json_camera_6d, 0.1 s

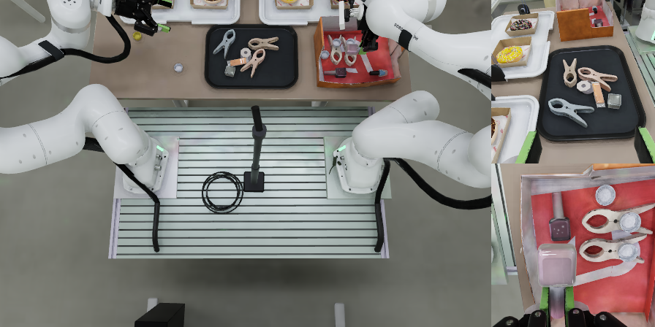R 380 -372 1053, 1 33 94, 7 -94 33, 15. L -232 -457 1019, 90 11 42, -2 98 -22, 88. Camera 1108, -1 -22 -98
{"right": {"position": [0.380, -0.372, 1.053], "rotation": [-0.998, -0.058, 0.032, 0.066, -0.941, 0.331], "gripper": 0.015}, "left": {"position": [-0.232, -0.457, 1.019], "rotation": [0.435, -0.186, -0.881, -0.023, 0.976, -0.217], "gripper": 0.088}}

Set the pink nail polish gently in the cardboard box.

{"right": {"position": [0.409, -0.360, 1.070], "rotation": [-1.000, 0.008, 0.011, -0.003, -0.938, 0.348], "gripper": 0.000}, "left": {"position": [-0.232, -0.457, 1.019], "rotation": [0.435, -0.185, -0.881, -0.023, 0.976, -0.217], "gripper": 0.088}}
